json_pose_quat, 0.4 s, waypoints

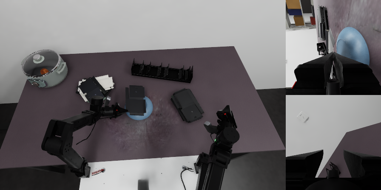R 224 -433 275, 88 -47 -5, -34 -55 -76, 44. L 316 89 103, 19 -91 -38, -5 37 -93, 1. Camera -97 -3 986, 51 -1 -86, -3 -100 -1
{"right": {"position": [0.224, -0.433, 0.275], "rotation": [0.130, -0.565, 0.457, -0.675], "gripper": 0.044}, "left": {"position": [0.316, 0.089, 0.103], "rotation": [0.064, -0.073, 0.826, -0.555], "gripper": 0.001}}

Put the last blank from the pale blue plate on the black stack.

{"left": {"position": [0.321, -0.066, 0.137], "rotation": [0.171, -0.092, 0.811, -0.551], "gripper": 0.000}}
